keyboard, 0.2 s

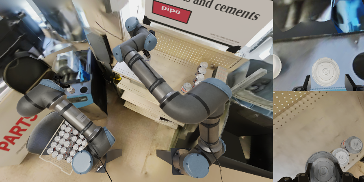R 62 734 613, 31 94 13, 40 0 -92, 42. L -767 1176 570, -3 94 34, 100 0 7, 59. Camera 979, -2 91 40, 100 2 0

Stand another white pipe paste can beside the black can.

R> a11 f52 s10 x40 L> x1
